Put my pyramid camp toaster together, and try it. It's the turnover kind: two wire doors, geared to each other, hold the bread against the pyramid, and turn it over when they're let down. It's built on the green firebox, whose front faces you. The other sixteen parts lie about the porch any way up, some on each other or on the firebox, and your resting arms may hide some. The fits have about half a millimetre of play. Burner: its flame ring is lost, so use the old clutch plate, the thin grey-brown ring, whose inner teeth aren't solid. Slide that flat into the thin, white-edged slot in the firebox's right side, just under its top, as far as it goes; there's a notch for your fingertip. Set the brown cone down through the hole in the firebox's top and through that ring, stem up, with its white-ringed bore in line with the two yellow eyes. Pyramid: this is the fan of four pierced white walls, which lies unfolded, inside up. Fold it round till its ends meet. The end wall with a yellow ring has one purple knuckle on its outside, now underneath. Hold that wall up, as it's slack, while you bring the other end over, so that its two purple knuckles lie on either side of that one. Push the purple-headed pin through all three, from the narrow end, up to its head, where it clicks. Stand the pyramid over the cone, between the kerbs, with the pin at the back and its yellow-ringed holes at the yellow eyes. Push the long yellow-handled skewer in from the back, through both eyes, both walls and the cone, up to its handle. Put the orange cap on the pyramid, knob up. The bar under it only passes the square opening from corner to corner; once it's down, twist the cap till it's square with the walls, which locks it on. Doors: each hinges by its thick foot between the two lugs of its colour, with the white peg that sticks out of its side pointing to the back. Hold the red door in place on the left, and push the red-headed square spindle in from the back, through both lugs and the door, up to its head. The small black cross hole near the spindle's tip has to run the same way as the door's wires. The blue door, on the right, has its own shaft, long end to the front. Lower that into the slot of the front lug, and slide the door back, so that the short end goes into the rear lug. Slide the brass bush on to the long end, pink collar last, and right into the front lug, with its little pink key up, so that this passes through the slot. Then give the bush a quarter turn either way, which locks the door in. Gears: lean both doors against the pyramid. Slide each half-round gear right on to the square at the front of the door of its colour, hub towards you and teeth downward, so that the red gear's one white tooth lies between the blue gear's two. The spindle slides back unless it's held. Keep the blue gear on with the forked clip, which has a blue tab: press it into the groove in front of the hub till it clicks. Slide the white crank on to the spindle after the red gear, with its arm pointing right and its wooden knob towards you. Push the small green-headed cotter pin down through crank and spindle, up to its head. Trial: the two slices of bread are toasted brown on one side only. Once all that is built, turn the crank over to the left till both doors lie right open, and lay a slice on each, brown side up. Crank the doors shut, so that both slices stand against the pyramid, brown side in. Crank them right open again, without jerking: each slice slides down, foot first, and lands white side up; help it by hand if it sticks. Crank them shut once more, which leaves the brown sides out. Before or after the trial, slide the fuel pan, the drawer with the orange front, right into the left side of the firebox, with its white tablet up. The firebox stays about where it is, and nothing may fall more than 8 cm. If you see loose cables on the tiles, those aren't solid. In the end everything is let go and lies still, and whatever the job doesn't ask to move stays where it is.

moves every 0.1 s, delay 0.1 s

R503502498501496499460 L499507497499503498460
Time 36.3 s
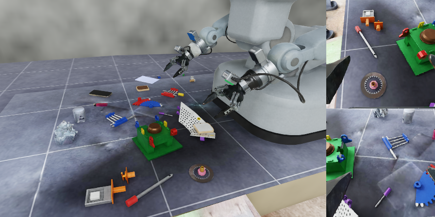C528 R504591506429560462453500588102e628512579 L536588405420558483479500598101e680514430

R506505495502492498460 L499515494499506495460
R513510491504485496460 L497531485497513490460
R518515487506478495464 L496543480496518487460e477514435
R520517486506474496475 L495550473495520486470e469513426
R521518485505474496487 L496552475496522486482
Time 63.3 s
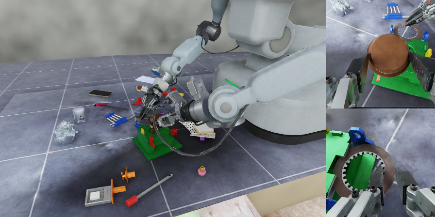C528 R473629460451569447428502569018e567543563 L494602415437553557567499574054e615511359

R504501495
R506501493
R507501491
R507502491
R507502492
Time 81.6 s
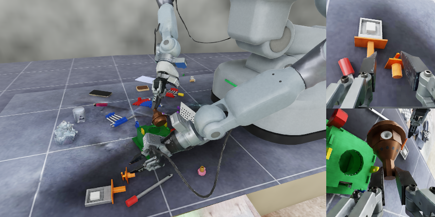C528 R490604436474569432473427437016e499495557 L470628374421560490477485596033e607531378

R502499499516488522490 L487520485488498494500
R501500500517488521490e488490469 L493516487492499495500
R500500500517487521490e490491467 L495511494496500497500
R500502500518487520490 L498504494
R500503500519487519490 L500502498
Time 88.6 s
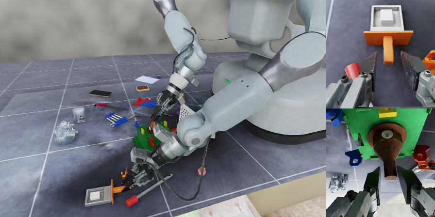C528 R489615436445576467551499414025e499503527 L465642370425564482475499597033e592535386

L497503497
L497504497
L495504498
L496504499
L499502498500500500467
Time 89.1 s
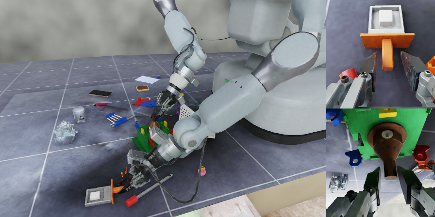C528 R489615436445576467551499414025e499503527 L462643369425564482475499597033e588535388

L501501498500501500467
L500500499500501500479
L500500498500500500488
L501500498500499500488
L501500498499500500488
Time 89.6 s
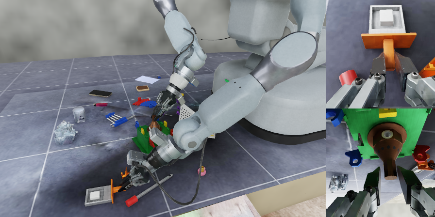C528 R489615436445576467551499414025e499503527 L462644369425564482476499597014e587535389

hold
hold
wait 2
R503495502 L500493499
R507491504 L500486499
R510486507 L501480501
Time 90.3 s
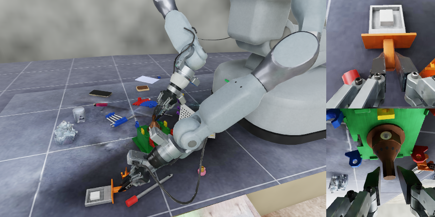C528 R491614437445577467551499414025e499503528 L463642368425564481476500597014e591533385

R512483508501500499500 L503477503501501500490
R528496514503502490500e502503519 L525473501501507499490
R541511520505504481500e505509523 L545470498501513497490
R549521523507505476540 L550471496500521495490
R548521521507505476540 L539469504501527495490
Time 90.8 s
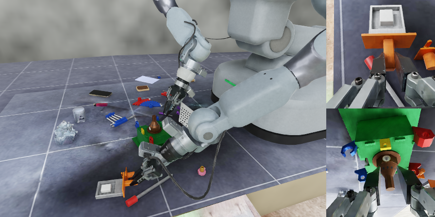C528 R507616446463590476546495411035e499504534 L479630366427568495494501600014e605525372

R548519521508506476540 L536475512501530496490
R548518523509506476540 L538482514500531498490e516471478
R547513522510507477530e511515509 L540493524501531499490e511482487
R547510524511507477517e512517508 L540500527502530500490
R545516522511507478505 L542513526502530501490
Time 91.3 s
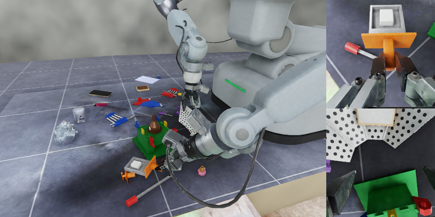C528 R535624459505600495533494406095e503510538 L499623378438570536549498587014e613513361

R538524521511506481500 L541521522502529502490
R527528517509505486500 L531531528503524502490
R519527512507504490500 L519536535503521502490
R510520507504503494500 L506530536502515502490
R505513504502501497500 L498524529501509502490
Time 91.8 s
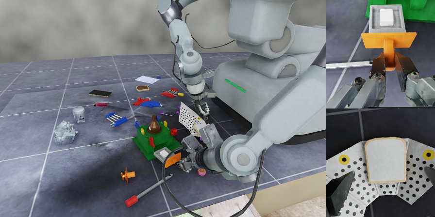C528 R550635466529595508525500403095e508517537 L513637396457565562581498558014e605519365

R500506502 L496514518501505501490
Re505505502 L497509512501503500490
Re504504503 L498503503e498506507
Le502504504
R497500502 L498499500
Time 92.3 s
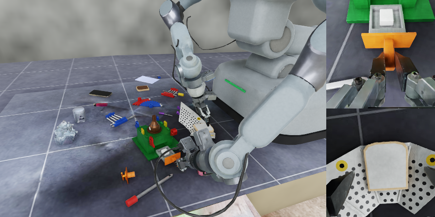C528 R551636466530595508525500403095e510520536 L512641402460564565584499554014e599524371

R497500502
R498500501
R498500501
R498500501
R498500501
R498500501
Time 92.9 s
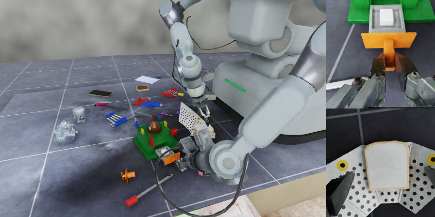C528 R550636467530595508525501403095e510520537 L512641402459564565584499554014e599524371

R498500501
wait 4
L499500500500500501490
L498500503
L497500505
L496500507
L495499508
L495499508
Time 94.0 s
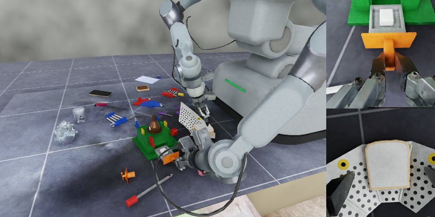C528 R550636467530595508525501403095e510519537 L511641404459564565584499554014e599525372

L497499506
L496499506
L495499507
L496500505
L496499506
